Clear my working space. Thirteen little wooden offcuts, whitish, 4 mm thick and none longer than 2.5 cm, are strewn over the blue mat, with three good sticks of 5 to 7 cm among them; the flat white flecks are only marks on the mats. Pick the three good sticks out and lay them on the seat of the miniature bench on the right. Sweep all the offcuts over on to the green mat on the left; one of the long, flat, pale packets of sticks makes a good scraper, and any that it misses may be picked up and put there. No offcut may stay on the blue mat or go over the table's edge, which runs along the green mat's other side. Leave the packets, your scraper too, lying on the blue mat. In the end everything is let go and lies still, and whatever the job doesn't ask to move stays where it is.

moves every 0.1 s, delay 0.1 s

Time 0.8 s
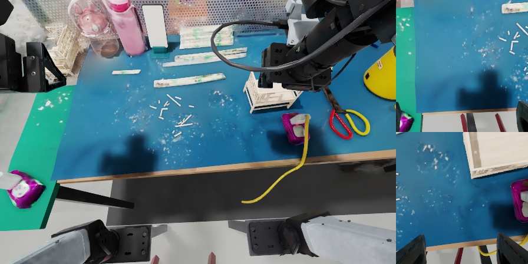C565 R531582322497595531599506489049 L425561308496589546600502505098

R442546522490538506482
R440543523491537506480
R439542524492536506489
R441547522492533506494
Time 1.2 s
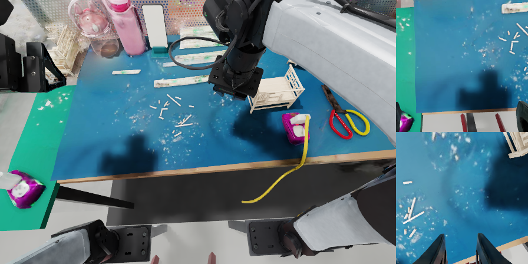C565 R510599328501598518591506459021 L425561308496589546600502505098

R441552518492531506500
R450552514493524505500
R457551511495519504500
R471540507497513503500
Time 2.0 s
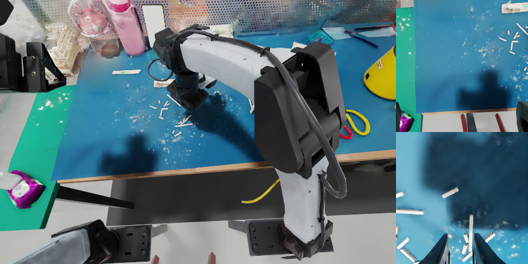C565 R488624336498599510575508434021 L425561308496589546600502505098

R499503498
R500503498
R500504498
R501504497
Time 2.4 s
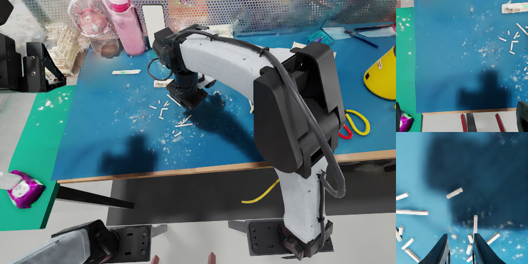C565 R488624336498599511574509434021 L425561308496589546600502505098

R502503496
R502501497
R502500498
hold
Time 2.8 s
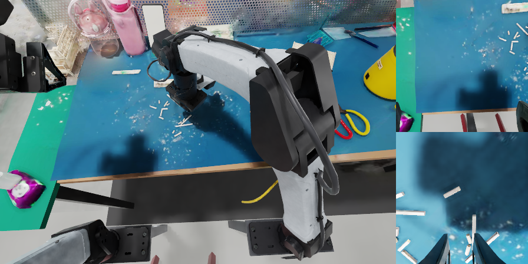C565 R488625335499600509574507433021 L425561308496589546600502505098

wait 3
R501505498
R502509495499500499500
R503516494498500498500
R503519493497500497500
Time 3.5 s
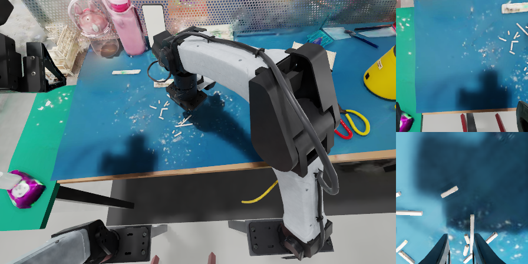C565 R488626334500600508574506433021 L425561308496589546600502505098

R502518495497500497500
R503517496497500498500
R503515497498500498500
R503512498498500498500
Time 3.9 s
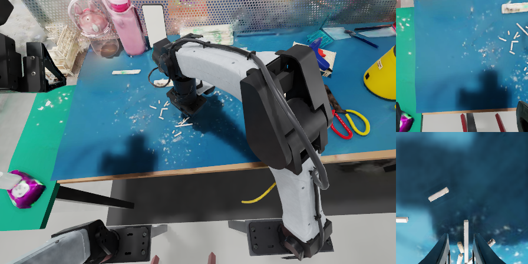C565 R489630333502600505575502433021 L425561308496589546600502505098

R503512498
R503513497
R503511498498500498500
R503511498
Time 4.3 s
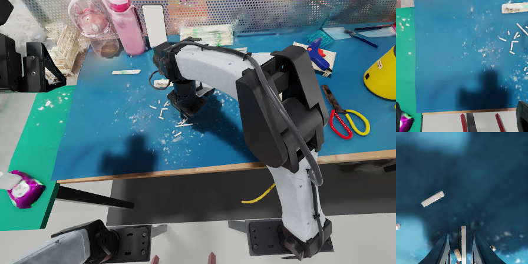C565 R489633333503600504575500433021 L425561308496589546600502505098

R503511498
R503507498
R503506499
R502506499
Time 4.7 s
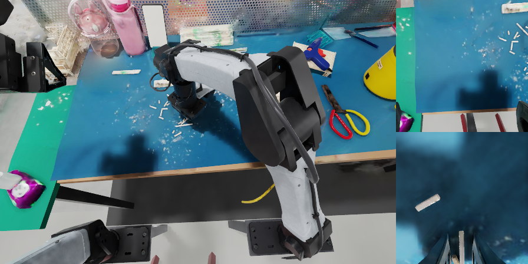C565 R489634332504600503575499433021 L425561308496589546600502505098

R502506499
R502506499
R503506499
R503506499
R503506499
R502505499499500499479
R502506499499500499479
R504506497499500498493
R504505497
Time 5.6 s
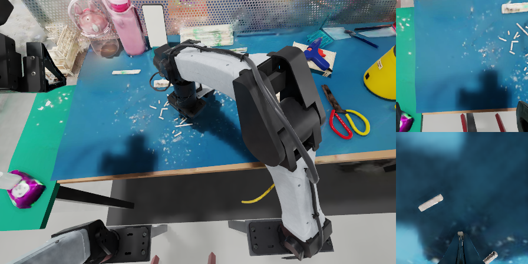C565 R489634333503600504575500433002 L425561308496589546600502505098

R503505497
R504505497
R504505497
R504505497
R504505497
R504505497
R503505497
R504505497
R504505497
R504505497
R502498499500500500499
R501490500502500501499
R503480501
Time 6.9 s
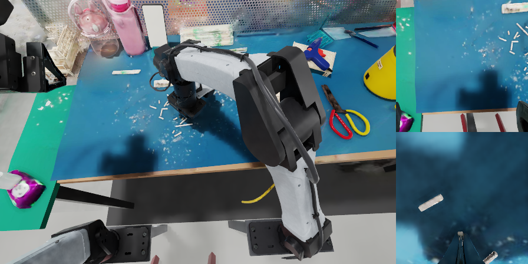C565 R489634333503600504575500433002 L425561308496589546600502505098

R504470501
R515453504501495500499
R524436508501489501499
R540425518503481502499
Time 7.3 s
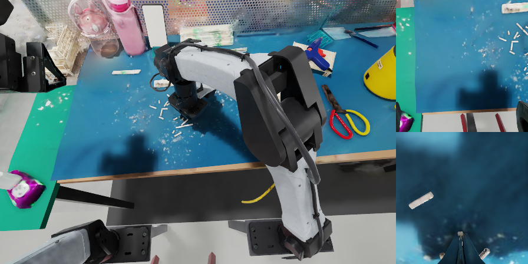C565 R491631332506600501577496436002 L425561308496589546600502505098

R555421522504475502499
R565427521503468502499
R568435519502463501499
R568445518501460501499
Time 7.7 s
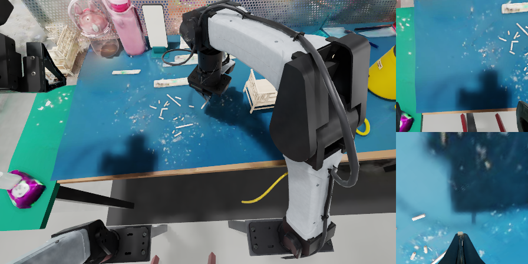C565 R510615341504600503589498454002 L425561308496589546600502505098

R567450517501458501499
R568456517502458501499
R568460518502459502499
R568469519502463502499
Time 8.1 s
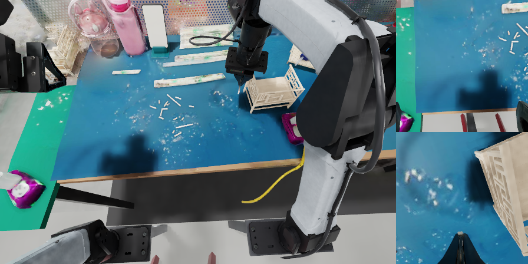C565 R534606348504600502599496486002 L425561308496589546600502505098

R568477521502467502499
R559495518500475502499
R550507515499482502499
R531510509499488502499
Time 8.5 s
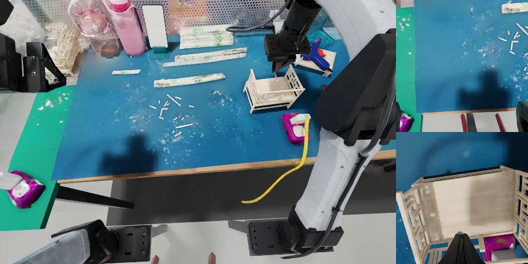C565 R557605355504600503600496507002 L425561308496589546600502505098

R516507508502491503499
R504498508504493503499
R499494507505495503499
R496491505504497503499
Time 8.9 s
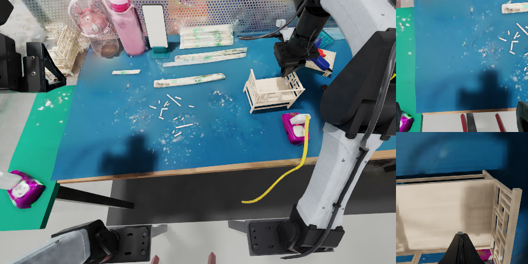C565 R562609356504600502599496513002 L425561308496589546600502505098

R496491504504498503499
R496490503503498503499
R496490503503499503499
R496490503503499503499
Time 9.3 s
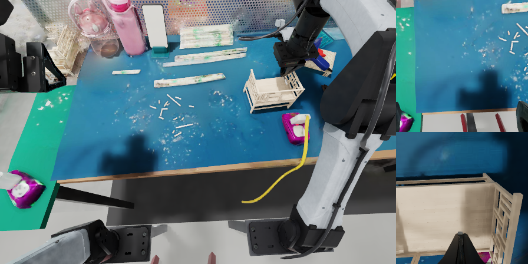C565 R562609356503600502599497514002 L425561308496589546600502505098

R497490503503499502499
R499491502503500502499
R500492501
R501493500
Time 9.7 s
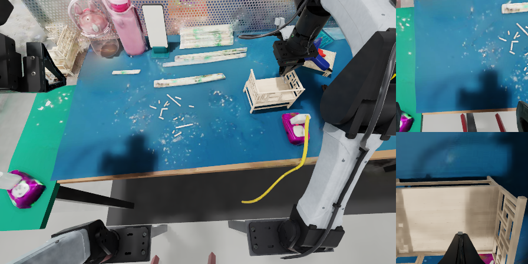C565 R561609357501600503599499515002 L425561308496589546600502505098

R502493500
R502494500
R502494500
R501495500
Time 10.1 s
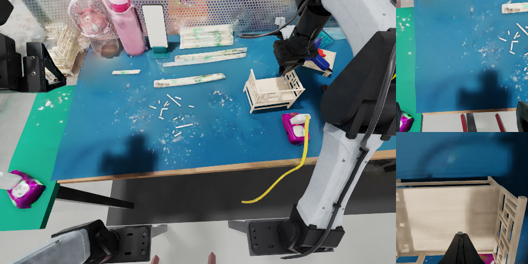C565 R561608357500600504599499515002 L425561308496589546600502505098

R501497500
hold
hold
hold
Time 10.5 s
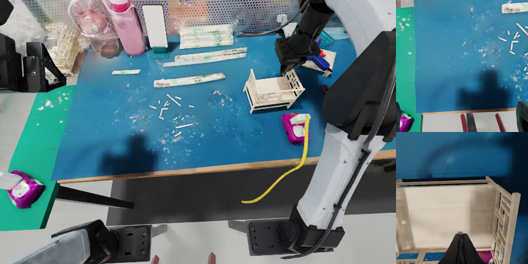C565 R561607357500600505599499514002 L425561308496589546600502505098

hold
R499509501
R499516501
R498524502
R498527501499501501499
R498520503
R498517504
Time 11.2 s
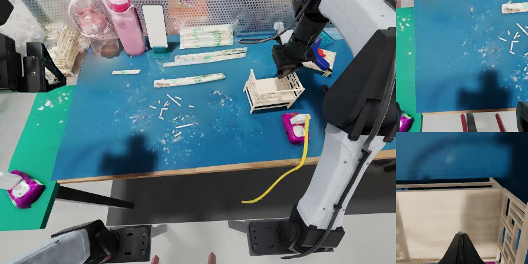C565 R561613357500600504599499515002 L425561308496589546600502505098

R498516503
R498517501
R498513500
R499511501
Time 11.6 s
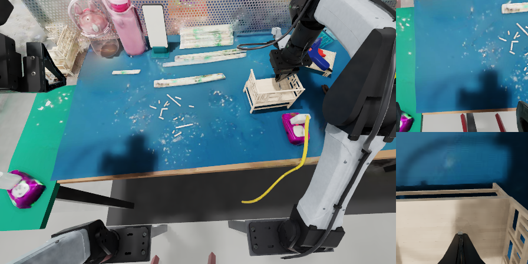C565 R561617357500600504599499515002 L425561308496589546600502505098

R499511501
R498512500
R498511499
R498510499
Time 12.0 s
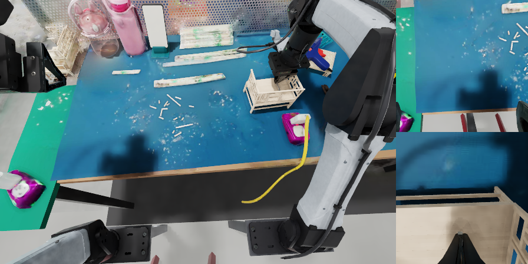C565 R561619358500600505599499515002 L425561308496589546600502505098

R498509499499500501514
R498507499499500501511
R498506499499500500508
R499506499
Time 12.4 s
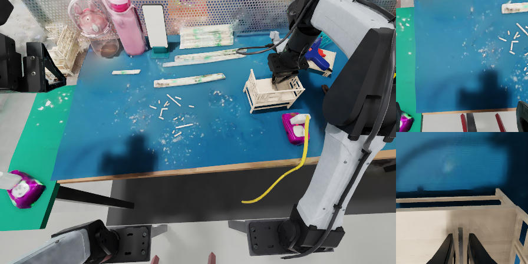C565 R561620358500600505599499515013 L425561308496589546600502505098

R499506498
R499506498
R499505498
R499503499
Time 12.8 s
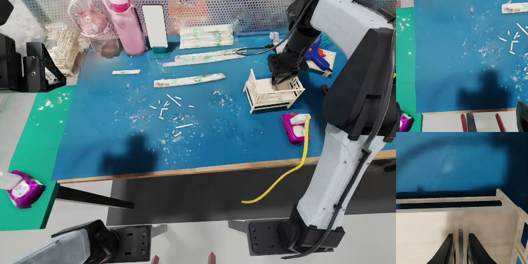C565 R561620358500600505599499515013 L425561308496589546600502505098

R499503499
R499503499
R499503499
hold
hold
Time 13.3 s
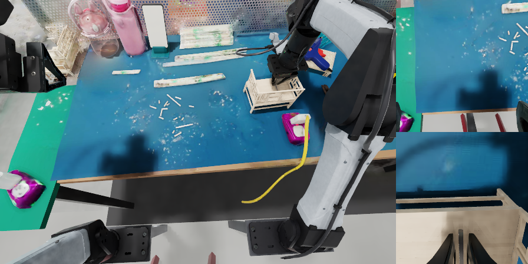C565 R561621357500600505599499514013 L425561308496589546600502505098

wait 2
R500492500
R500483500
R499465500501500500500
R499449500
R484449496501498500500
R471455491499495500500
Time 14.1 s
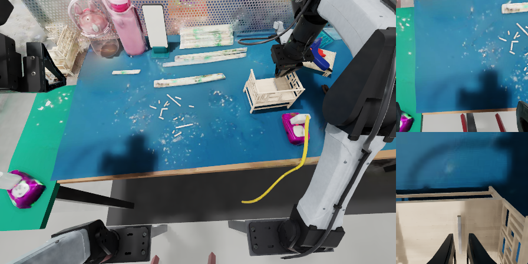C565 R561608360500600510599499514013 L425561308496589546600502505098

R445475484497489500504
R427485482497483500500
R417492482499479500500
R416492483501477500500
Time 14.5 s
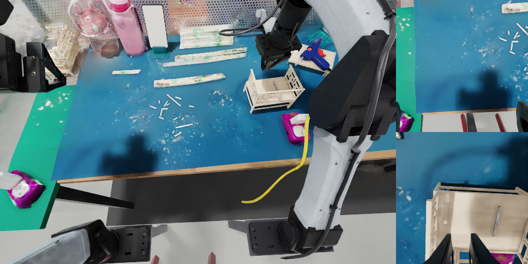C565 R539604356499600506595499530016 L425561308496589546600502505098

R420495485501476500500
R422498488502475501500
R423508491502475501500
R423522492500475500500
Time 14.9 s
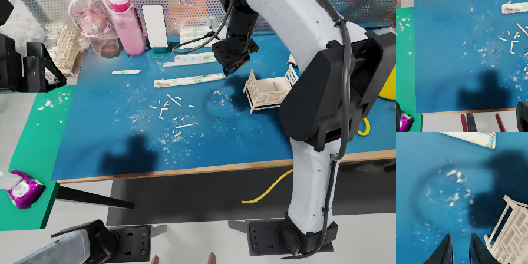C565 R512602351496600509584499554016 L425561308496589546600502505098

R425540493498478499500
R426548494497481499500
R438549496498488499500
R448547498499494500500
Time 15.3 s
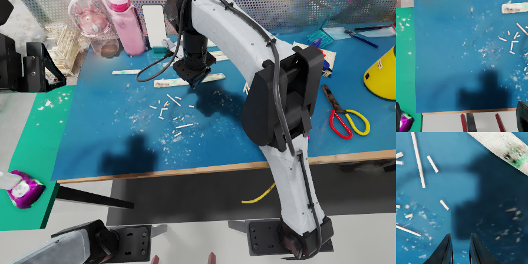C565 R487616347497600504570499571016 L425561308496589546600502505098

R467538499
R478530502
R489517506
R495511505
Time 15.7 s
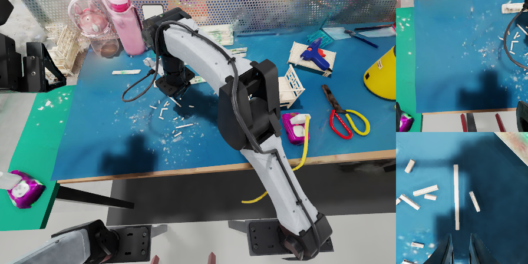C565 R479626346497600504569499573016 L425561308496589546600502505098

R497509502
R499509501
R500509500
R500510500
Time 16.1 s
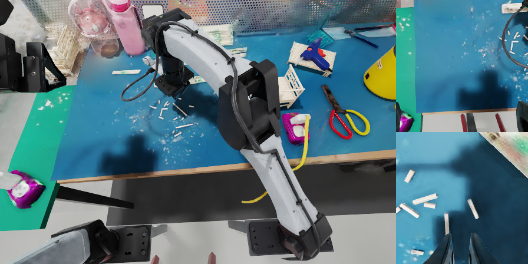C565 R478626347496600505569499572016 L425561308496589546600502505098

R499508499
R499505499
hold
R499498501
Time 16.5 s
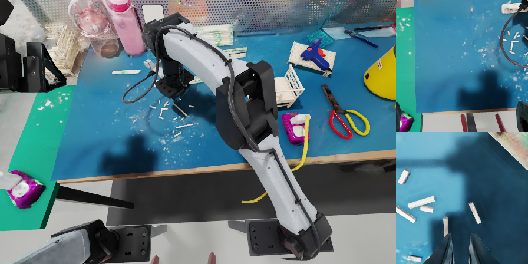C565 R478629347497600504569500572016 L425561308496589546600502505098

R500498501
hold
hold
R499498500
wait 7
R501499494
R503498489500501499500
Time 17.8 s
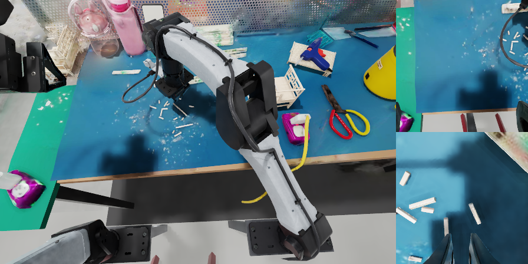C565 R478628347497600504569500572016 L425561308496589546600502505098

R504497484
R502487485503503501500
R497478493506502503500
R496480498505501503500
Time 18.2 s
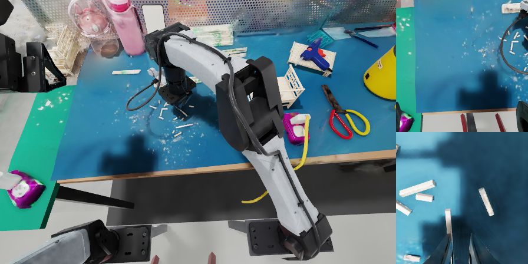C565 R481632341500600499571501571016 L425561308496589546600502505098

R496483503505501503500
R499487503504501502500
R499487502503501502500
R500487501503500502500
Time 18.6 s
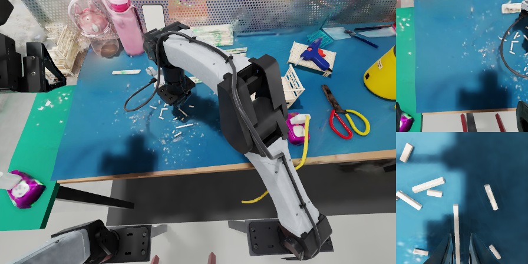C565 R480631341498600501571500570016 L425561308496589546600502505098

R500487501503500501500
R500490501
R500494501
hold
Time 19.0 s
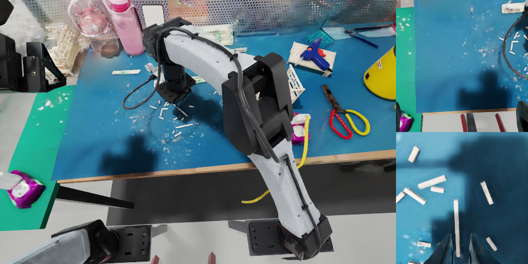C565 R479627342496600504571500570016 L425561308496589546600502505098

R501503499
R501503499
R500502499
R500502499
R500502500
R500502499
R500502500
R500502500
R500502500
R500502500
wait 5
R501506498
R501510496498500500500
R502515495497500499500
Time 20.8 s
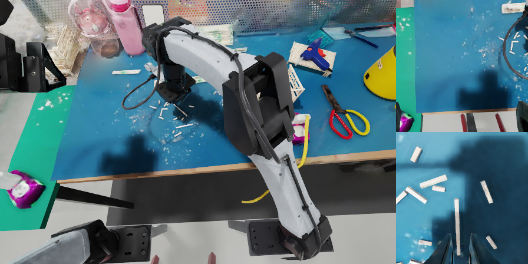C565 R480627341497600504571500570016 L425561308496589546600502505098

R502516494497500499500
R502517495497501499500
R502516495497501499500
R501515497497500499500
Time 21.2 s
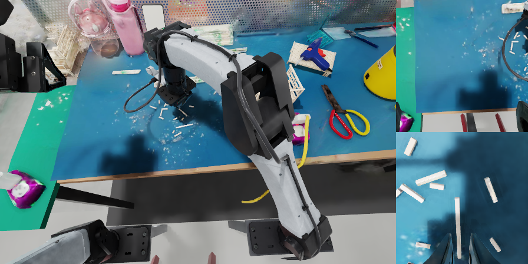C565 R480630340498600502571500570016 L425561308496589546600502505098

R501517497497500499500
R501519496496500498500
R502519496496500498500
R502517496497500498500
